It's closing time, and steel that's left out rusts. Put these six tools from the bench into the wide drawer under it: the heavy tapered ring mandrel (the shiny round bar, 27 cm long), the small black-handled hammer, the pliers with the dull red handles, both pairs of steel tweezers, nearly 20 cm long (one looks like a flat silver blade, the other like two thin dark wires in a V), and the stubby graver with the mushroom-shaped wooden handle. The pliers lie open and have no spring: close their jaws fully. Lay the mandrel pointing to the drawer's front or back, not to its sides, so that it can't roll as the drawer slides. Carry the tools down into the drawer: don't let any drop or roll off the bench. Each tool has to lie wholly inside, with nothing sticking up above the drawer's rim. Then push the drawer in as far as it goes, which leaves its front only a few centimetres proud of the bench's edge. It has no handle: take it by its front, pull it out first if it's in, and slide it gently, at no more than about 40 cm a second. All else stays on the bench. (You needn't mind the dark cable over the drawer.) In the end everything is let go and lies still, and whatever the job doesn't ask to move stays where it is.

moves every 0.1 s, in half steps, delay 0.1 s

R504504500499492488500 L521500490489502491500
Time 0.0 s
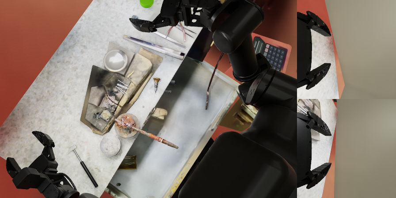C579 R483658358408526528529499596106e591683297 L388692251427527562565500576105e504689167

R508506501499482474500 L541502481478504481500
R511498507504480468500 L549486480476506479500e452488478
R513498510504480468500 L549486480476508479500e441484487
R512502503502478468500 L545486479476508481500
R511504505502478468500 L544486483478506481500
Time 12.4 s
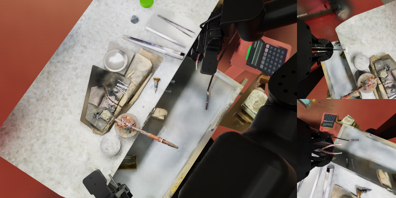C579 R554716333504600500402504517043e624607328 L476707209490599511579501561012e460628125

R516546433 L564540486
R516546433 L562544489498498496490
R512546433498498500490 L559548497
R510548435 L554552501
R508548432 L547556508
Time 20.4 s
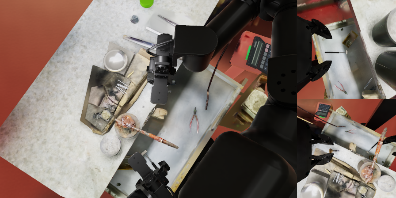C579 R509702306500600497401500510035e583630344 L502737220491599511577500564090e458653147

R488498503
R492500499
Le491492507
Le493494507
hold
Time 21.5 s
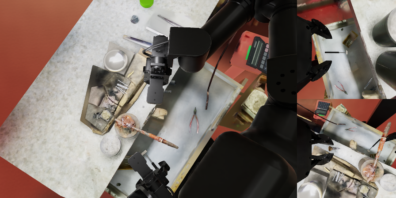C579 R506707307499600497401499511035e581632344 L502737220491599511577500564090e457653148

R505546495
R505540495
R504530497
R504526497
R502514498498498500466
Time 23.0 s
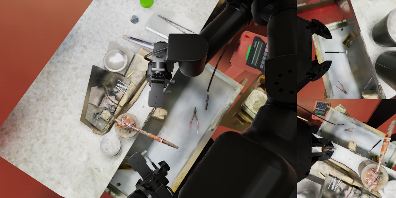C579 R509711305501600496401501511014e581634343 L502737220491599511577500564090e457653148

R518448488
R511470491
R500488498
R498496502
R498496502
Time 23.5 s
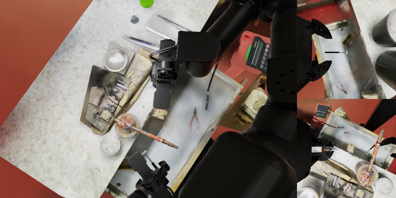C579 R511703303500600496401501511014e583632344 L502737220491599511577500564090e457653148

R498496502
R498496502
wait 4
R520516500500506500490
R542532501500512500490
R561546497498514498490
R563548496498514498490
R563548496498516498490
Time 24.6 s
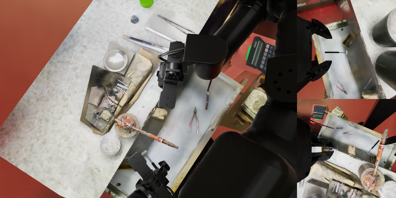C579 R518708303498600497402499519014e589631343 L502737220491599511577500564090e457653148

R563548494498516496490
R563550492498516496490
R563550492498516498490
R565550492498516496490
R563550492498514496490
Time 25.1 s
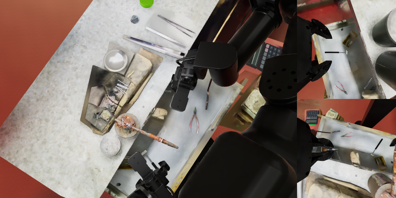C579 R531720303497600497406498533014e598630341 L502737220491599511577500564090e457653148

R560552489498514498490
R560552489498514496490
R560552489498514496490
R558554491498514498490
R558554491500514496490
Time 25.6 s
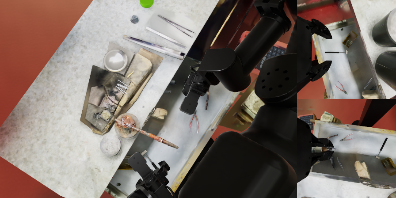C579 R544732301497600497411499545014e603630339 L502737220491599511577500564090e457653148

R554554490500514496490
R550556484498514498490
R550556486498514498490
R548556486498514498490
R548556486500516498490
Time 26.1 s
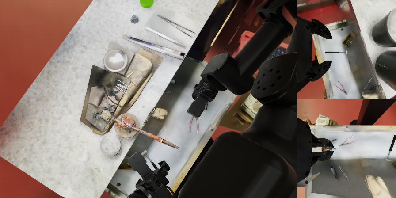C579 R555746299497600497417499556014e605632338 L502737220491599511577500564090e457653148

R548556486500516498490
R546556483498514500490
R544558487498516500490
R542556489498516498490
R527538491500510498490e510522487
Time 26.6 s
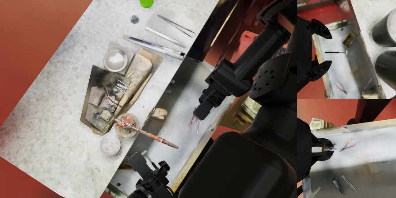C579 R565759296497600498426499567014e606636336 L502737220491599511577500564090e457653148

R517532494e510522487
R513534494
R515534494
R511526493
R511518493
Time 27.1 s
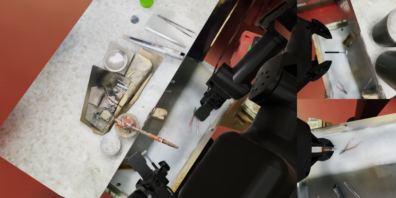C579 R568767295497600498428499569014e607641333 L502737220491599511577500564090e457653148

R507514495
R507516495
R507518495
R507518495
R507516495
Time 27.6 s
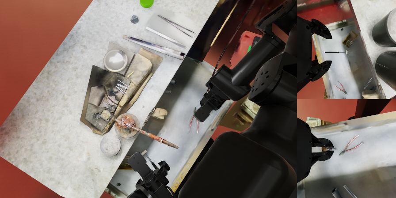C579 R569771295497600498428499569014e607644332 L502737220491599511577500564090e457653148

R507512493
R507506495
R505502495
R505502495
R505502495
R505500495
R504500497
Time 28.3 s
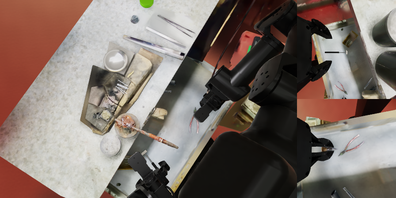C579 R569773295497600498428499569014e607645332 L502737220491599511577500564090e457653148

hold
hold
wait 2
R500500500500500500520
R500500500500500500520
R500500500500500500517
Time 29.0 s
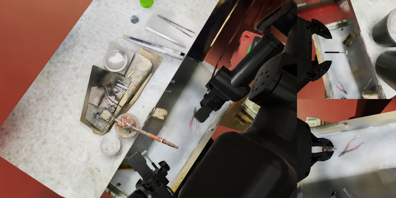C579 R569773295497600498428500569020e607645332 L502737220491599511577500564090e457653148

R500500500500500500507
hold
hold
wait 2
R498466504
R497434506
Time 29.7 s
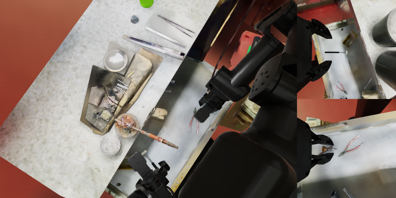C579 R570772294498600497428500569032e607643332 L502737220491599511577500564090e457653148

R482416532500514504500
R471412553499528508500
R460414578503534510500
R458418582503536510500
R455418585505536511500
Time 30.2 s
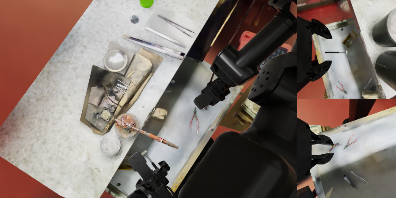C579 R567752303494600496444500583032e609624337 L502737220491599511577500564090e457653148

R459418586505536511500
R460418584503536510500
R461418586503538510500
R459418586503538510500
R459418586503536508500
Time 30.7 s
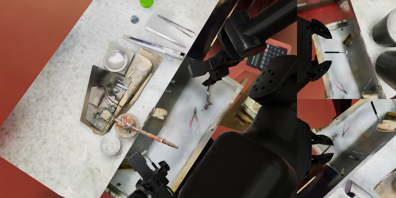C579 R558732321487599499475498597032e612600335 L502737220491599511577500564090e457653148

R460426582503534508500e505440476
R460434580505532511500e502450480
R469446571503530508500
R470452563501528506500
R468456565501526506500
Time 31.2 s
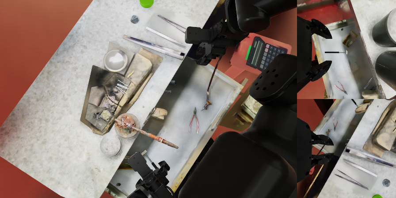C579 R551716338481598504506497600032e614588330 L502737220491599511577500564090e457653148

R466458564503526506500
R466462564503526506500
R464464566501524508500
R462468566501524508500
R462472566501524506500
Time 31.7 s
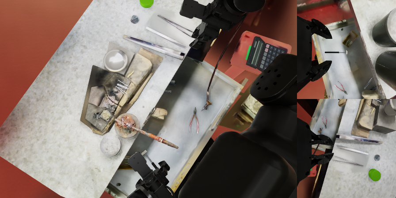C579 R543708352478597509529498596032e614588330 L502737220491599511577500564090e457653148

R475482541502514504500
R478486536502512504505
R478490536500514504505
R475488539502514504500
R485492524502510502500
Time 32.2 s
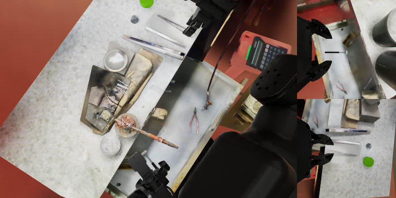C579 R537704363476596513543499590035e613592332 L502737220491599511577500564090e457653148

R488494519500508502500
R488496519500506502500
R487496521500506502500
R490496517500506502500
R490496515500506502500
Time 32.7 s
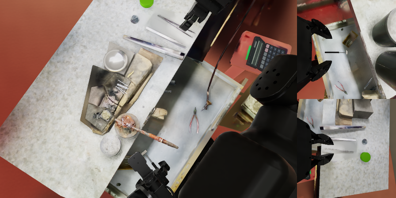C579 R534703368475596514549500587036e611595334 L502737220491599511577500564090e457653148

R490496513500506500500
R490498513
R488498513500504502500
R493498509
R498498504
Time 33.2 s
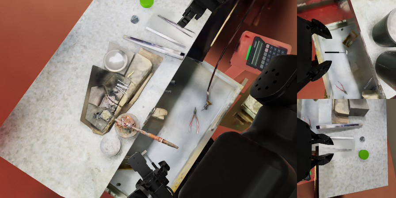C579 R533702371476596515553500585036e610597335 L502737220491599511577500564090e457653148

hold
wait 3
R489518507
R480540514
R481550510
R483548510
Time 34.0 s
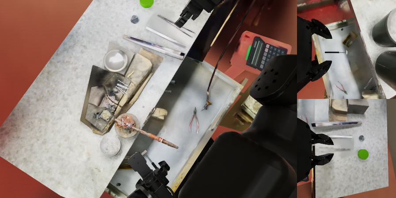C579 R530707373475596515553500585036e609602337 L502737220491599511577500564090e457653148

R485540508
R487536505
R491526505
R496522503
R498512504500500500464
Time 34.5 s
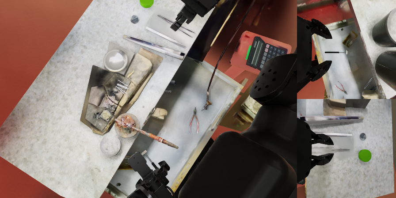C579 R527716374475596515553500585036e606612339 L502737220491599511577500564090e457653148

R498504500500500500464
R500500500500500500474
R500500498500500500493
hold
hold
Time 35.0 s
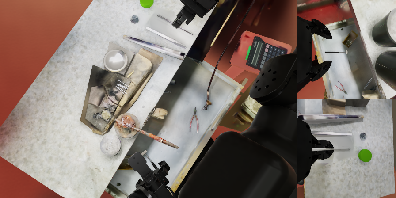C579 R527717375475596515553500585004e606613339 L502737220491599511577500564090e457653148

hold
R502482500
R502464500
R506450497
R511444493
R519446490
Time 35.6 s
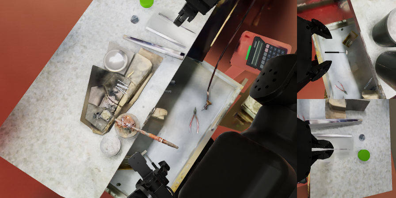C579 R529710373475596515553501585004e607608339 L502737220491599511577500564090e457653148

R522450487
R513470492
R502490498
hold
hold
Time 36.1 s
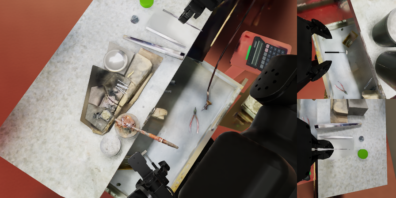C579 R532702372476596515553500585004e610597335 L502737220491599511577500564090e457653148

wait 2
R503500472500492500497
R511500445500482500497
R520500432500478500497
R521500430500478500497
R521500430500478498497
R521500428500478498497
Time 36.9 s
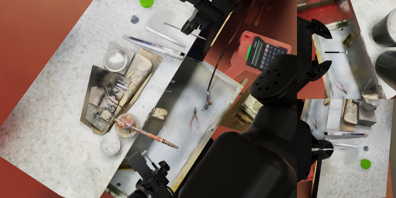C579 R535703358473596511539500592004e613591331 L502737220491599511577500564090e457653148

R519500430500478500497
R519502428500478500497
R519504428500476500497
R519506428498476500497
R519510430498476500497
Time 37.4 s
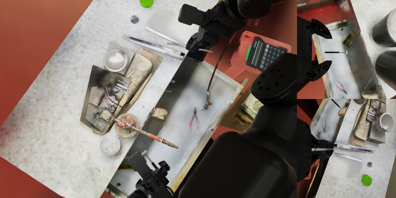C579 R539703340471596506519500598004e616585327 L502737220491599511577500564090e457653148

R519512430500474500497
R517518429500474498497
R517522429498474498497
R514528431498472500497
R514534431498470500497
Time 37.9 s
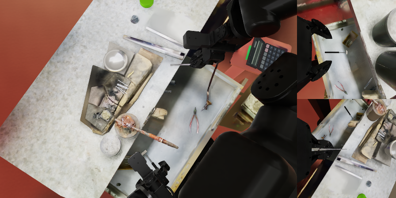C579 R542707324470596500495499600004e617584326 L502737220491599511577500564090e457653148

R514542433496472498497
R512546435496474498497
R511550441498476498497
R511554445498476500497
R510560451498476500497
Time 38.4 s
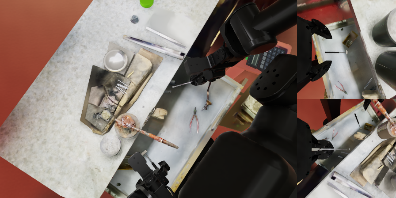C579 R544718310471596492471499596004e614592331 L502737220491599511577500564090e457653148

R509564457498476498497
R506568465498476498497
R504568468498478498497
R505570472498480498497
R503570472498478498497
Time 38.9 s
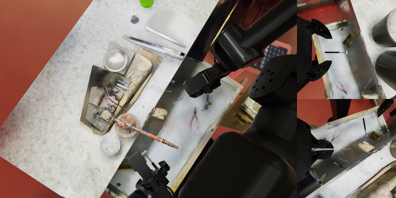C579 R544734301473595487451499587004e610610337 L502737220491599511577500564090e457653148

R505570474498478498497
R503570474498480498497
R505570474498480498497
R505570474498478498497
R505572476500476498497
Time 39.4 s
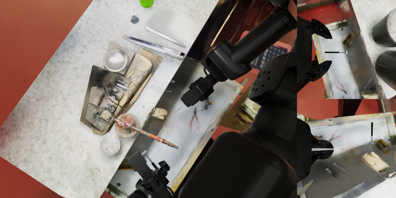C579 R544751295477595481434499575004e608628337 L502737220491599511577500564090e457653148

R505566478500478498497
R504542484498488498497
R505536493
R500536496
R503534494
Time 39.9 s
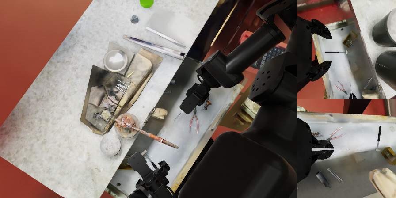C579 R544763292480596478425500567004e606639335 L502737220491599511577500564090e457653148

R503528494
R504520497e505518489
R504516497e507516489
R502516498
R500516500
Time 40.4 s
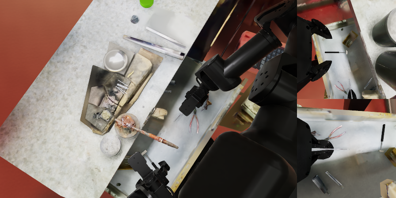C579 R544769291480596478425500567004e606644333 L502737220491599511577500564090e457653148

R500516500
R502516500
R504512498
R504506498
R502502498
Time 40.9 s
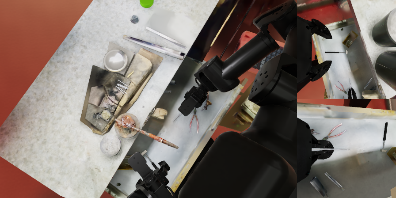C579 R544772292480596478426500567004e605647332 L502737220491599511577500564090e457653148

hold
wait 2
R502500498500500500529
R502500498500500500529
R500500500500500500524
R500500500500500500510
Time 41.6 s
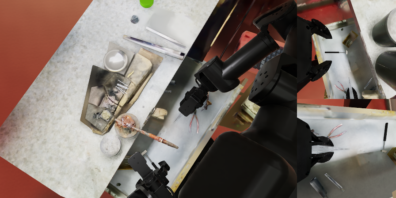C579 R544772291481596478426500567026e605647332 L502737220491599511577500564090e457653148

hold
hold
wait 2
R500466502
R499432506
R500410532502514500500
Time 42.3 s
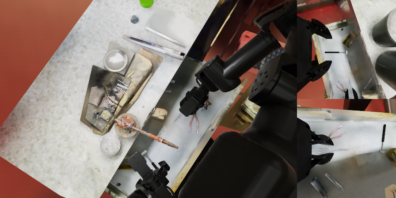C579 R545768291481596477426501567032e606643333 L502737220491599511577500564090e457653148

R499404554502528500500
R505404571502534500500
R505406575504536500500
R508406580504538498500
R505406579502538500500
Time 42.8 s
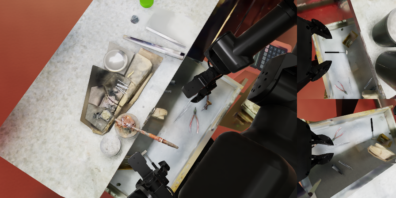C579 R547745303477596483447502585032e609618337 L502737220491599511577500564090e457653148

R504406583504538500500
R506406581504536500500
R503410579504536500500
R501414579504538498500e501402462
R489422575504538498500e500424466
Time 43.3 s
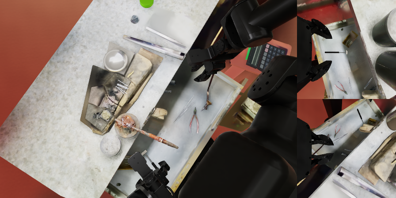C579 R548722322473596493480502598032e611590333 L502737220491599511577500564090e457653148

R481430574504536500500
R473444569502534500500
R470452565502530500500
R460460562504528500500
R456464561504530500500
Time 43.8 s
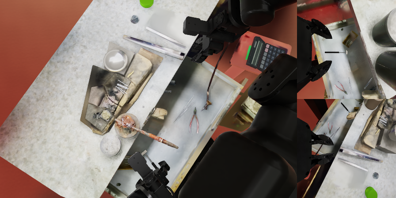C579 R544708337474596501511502599032e611580328 L502737220491599511577500564090e457653148

R449472556502528500500
R449478554502528500500
R466486532502516500500
R469492526502512500500
R467496526500514500500
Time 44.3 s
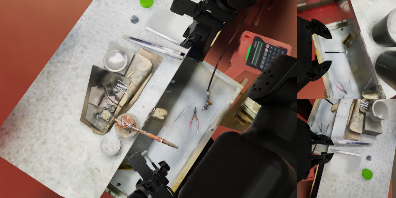C579 R534703349475596509533500594032e608584331 L502737220491599511577500564090e457653148

R462494528500514500500
R478496517500510500500
R480498512500508500500
R482500512500508500500
R480498512500506500500
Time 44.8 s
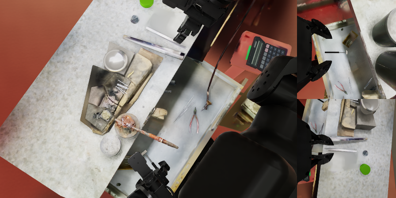C579 R527702354477597511543500590032e605589335 L502737220491599511577500564090e457653148

R485498510500506500500
R485498508
R487500508500504500500
R487500508500506500500
R489500507
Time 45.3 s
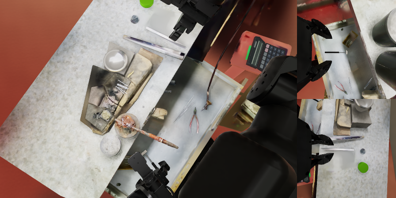C579 R524702356477597513547500588032e604593337 L502737220491599511577500564090e457653148

R494500503
hold
hold
hold
Re512528503
Re522556505
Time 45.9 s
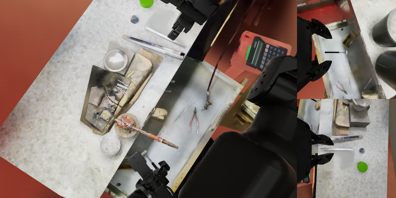C579 R523702357478597513548500588032e604595338 L502737220491599511577500564090e457653148

R494498499e524570503
R494496501e520574502
R494498499e516570502
R494500497e506558503
R495506491
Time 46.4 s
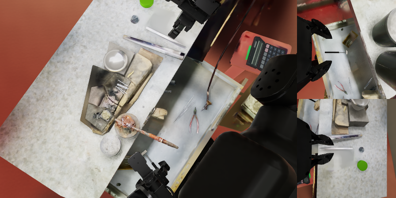C579 R523701358476596513550500587032e608605338 L502737220491599511577500564090e457653148

R495506491
R497506492e495534505
R499508492e496534503
R495506491
R493500495
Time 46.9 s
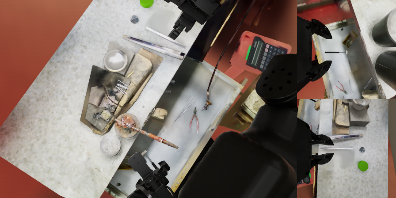C579 R523702357477596513549500587032e609609338 L502737220491599511577500564090e457653148

hold
R500502496
hold
hold
hold
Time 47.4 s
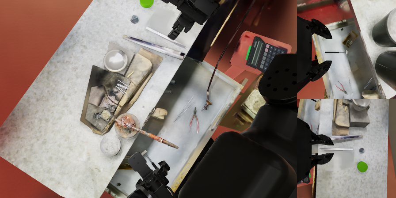C579 R523702357477597513548500588032e608611338 L502737220491599511577500564090e457653148

hold
hold
R496522503
R489544505500502500500
R490554503
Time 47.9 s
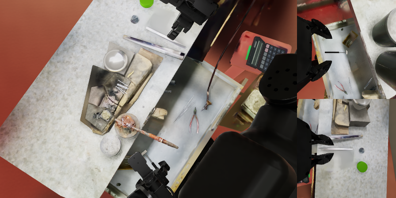C579 R522704358477596513548499588032e608612339 L502737220491599511577500564090e457653148

R492552501
R494544503
R494538501
R496528502
R496522500
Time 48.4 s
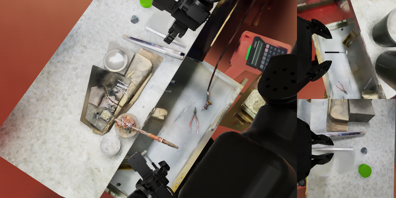C579 R520715359477596513549499587032e604617340 L502737220491599511577500564090e457653148

R498514500498502500468
R500506498498500500468
R500502500500500500477
R500502500500500500490
R502502498500500500490
